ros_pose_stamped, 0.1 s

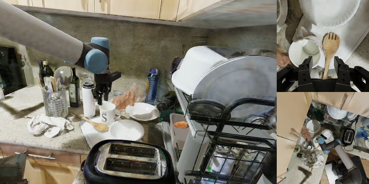R 565 238 177, 5 4 -100, -82 -58 -7, 42. Camera 352 -403 519, 51 77 -39, 85 -51 10
pose: {position: {x: 0.5653, y: 0.2379, z: 0.1770}, orientation: {x: -0.887, y: 0.460, z: -0.014, w: 0.030}}
gripper: {position: 0.0421}

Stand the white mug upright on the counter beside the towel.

pose: {position: {x: 0.5725, y: 0.2458, z: 0.1633}, orientation: {x: -0.887, y: 0.461, z: -0.014, w: 0.029}}
